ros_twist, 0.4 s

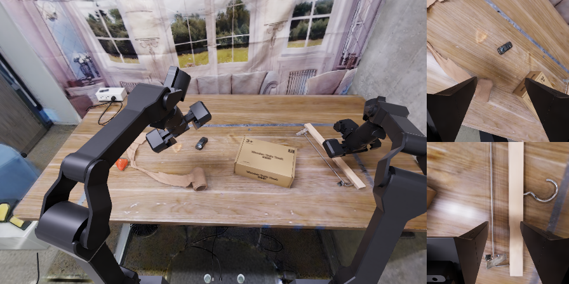R 456 -422 67, 26 6 -96, 24 -97 1, 46. L 411 132 208, 48 -9 -87, 44 -83 33, 71. Camera -47 26 653, 69 3 -72, 2 -100 -2

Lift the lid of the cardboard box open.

right_twist: {linear: {x: -0.184, y: 0.194, z: -0.012}, angular: {x: 0.07, y: -0.39, z: -0.28}}
right_gripper: {position: 0.045}
left_twist: {linear: {x: 0.072, y: -0.144, z: -0.070}, angular: {x: -0.64, y: 0.47, z: 0.57}}
left_gripper: {position: 0.072}
